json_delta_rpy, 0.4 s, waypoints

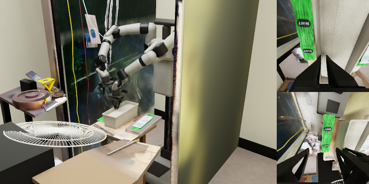R 360 -219 141, -3 14 -99, -16 98 15, 77. L 400 -93 89, 0 1 -100, -17 99 1, 14. Camera 1645 1198 853, -71 -62 -34, -66 75 0

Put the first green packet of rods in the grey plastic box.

{"right": {"rotation": {"roll": 0.0, "pitch": 0.0, "yaw": -0.1}, "grip": 0.87}, "left": {"position": {"x": 10.0, "y": 14.7, "z": 54.1}, "rotation": {"roll": -0.6, "pitch": -0.3, "yaw": 3.0}, "grip": 0.18}}
